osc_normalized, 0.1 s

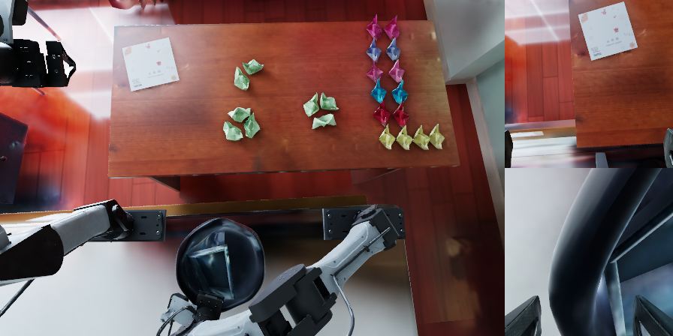R -222 98 -18, 7 -2 -100, 96 -27 7, 60. L 274 353 380, 47 0 -88, -1 -100 0, 98. Camera 2 3 867, 18 -3 -98, -1 -100 3

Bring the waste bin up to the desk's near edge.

[0.003, -0.002, -0.007, 0.000, 0.000, 0.000, -0.22, 0.000, 0.000, 0.000, 0.000, 0.000, 0.000, -1.00]
